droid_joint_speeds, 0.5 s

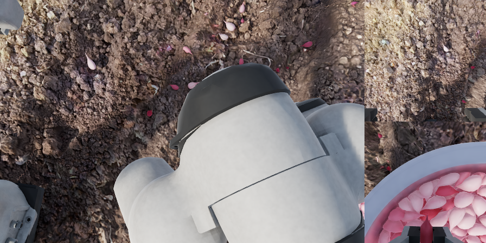R joints -51 3 -9 -165 3 169 7, 174 -519 208, 1 -1 -100, -42 -91 1, 11. L joints -1 -38 0 -160 0 121 45, 326 205 419, -2 0 -100, -1 -100 0, 78. Camera -9 -225 1161, 26 3 -96, 13 -99 0

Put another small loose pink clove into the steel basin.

[-0.14, 0.18, 0.07, 0.08, 0.14, 0.10, -0.17, 0.62, 0.00, 0.00, 0.00, 0.00, 0.00, 0.00, 0.00, 0.00]
